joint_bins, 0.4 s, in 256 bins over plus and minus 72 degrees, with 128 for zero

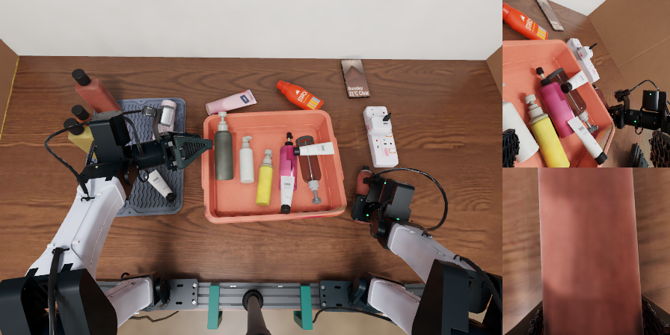R joints -14 78 16 1 -3 -2, 247 -310 19, 48 -10 -87, -19 -98 0, 46. L joints 6 80 48 -9 71 -11, 329 138 237, 37 -90 -22, -51 -39 76, 82. Camera 53 30 802, 36 -1 -93, 1 -100 2

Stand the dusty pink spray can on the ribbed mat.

129 101 147 82 128 127 0 128 142 156 75 127 165 226
